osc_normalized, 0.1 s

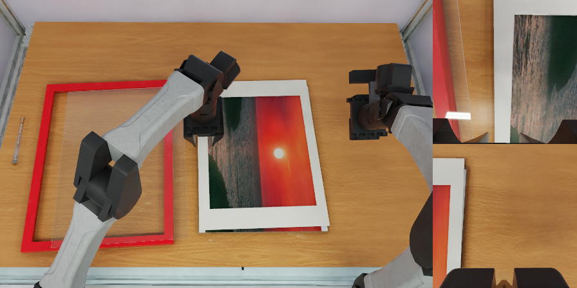R 379 -340 61, 41 2 -91, 4 -100 0, 0. L 366 23 52, 10 2 -99, 4 -100 -1, 40. Camera 18 5 843, 40 -1 -92, 0 -100 2

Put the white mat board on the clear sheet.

[0.000, 0.000, 0.000, 0.000, 0.000, 0.000, 0.95, -0.006, 0.010, -0.039, 0.010, 0.008, -0.003, -0.09]
